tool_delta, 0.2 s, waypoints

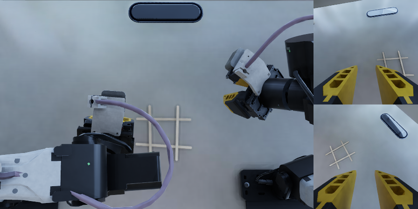R 172 568 201, -54 77 33, 53 0 85, 38. L -88 575 133, -2 73 69, 100 7 -5, 38. Camera 699, 1 96 28, 100 -1 0

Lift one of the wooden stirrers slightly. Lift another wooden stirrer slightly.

R502477522511505487499 L489539498497508494499
